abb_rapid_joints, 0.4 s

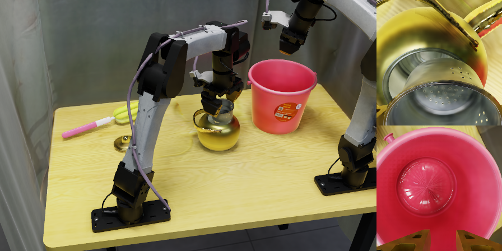R joints 22 89 105 -84 1 -38, 301 -193 280, 35 14 -93, 82 -52 23, 17. L joints -50 116 105 -76 1 -87, 258 2 126, 3 -5 -100, 61 -79 6, 72. Camera -731 306 852, 78 -16 -61, -20 -98 0
T_ROB_R: MoveAbsJ [21.7,88.6,104.7,-84.1,0.5,-38.0], vmax, fine, tool0;
T_ROB_R: g_MoveTo 17.2;
T_ROB_L: MoveAbsJ [-49.8,116.0,105.5,-76.4,0.7,-87.0], vmax, fine, tool0;
T_ROB_L: g_MoveTo 72.3;

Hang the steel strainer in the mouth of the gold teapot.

T_ROB_R: g_MoveTo 18.1;
T_ROB_L: MoveAbsJ [-50.0,116.9,101.6,-75.4,0.6,-88.1], vmax, fine, tool0;
T_ROB_L: g_MoveTo 70.5;
